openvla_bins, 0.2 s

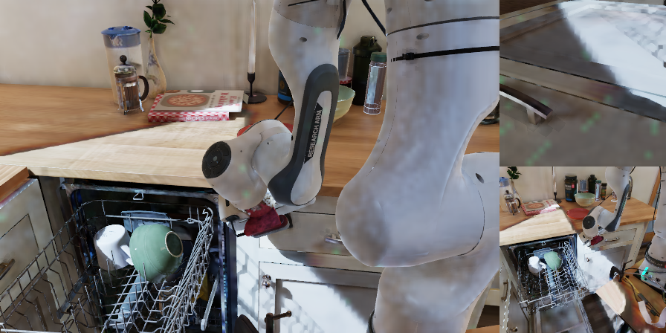R 96 140 980, 47 45 76, -87 38 32, 0. Camera 459, 0 -89 -46

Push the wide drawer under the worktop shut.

128 128 128 127 127 128 0
